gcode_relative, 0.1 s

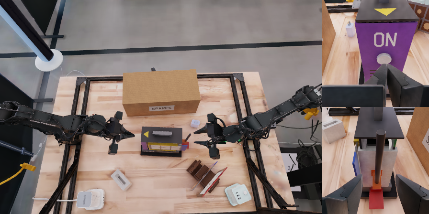R -55 -151 180, 7 87 -49, 100 -7 1, 37. L -30 137 157, -7 -90 -43, -100 8 0, 0. Camera -291 9 1034, 41 -1 -91, -3 -100 -1

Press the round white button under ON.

T1 G91 G1 X0.0 Y0.0 Z0.0 A0.0 B0.0 C0.0 S38.4
T2 G91 G1 X-0.6 Y-0.6 Z-3.4
